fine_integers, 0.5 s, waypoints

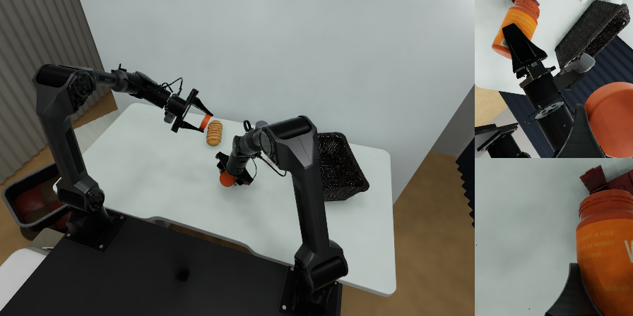R 319 15 82, 19 30 -94, -28 -90 -34, 54. L 356 111 271, 18 -81 -55, 76 -24 60, 52. Camera -296 -210 846, 67 22 -72, 31 -95 1
31890,1514,8200,-27684,4418,-2002,5418,35604,11128,27066,19166,10250,-3077,5240

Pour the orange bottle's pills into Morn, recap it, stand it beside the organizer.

32985,1193,8781,-27655,5350,374,1372,35603,11126,27056,19166,10251,-3080,4274
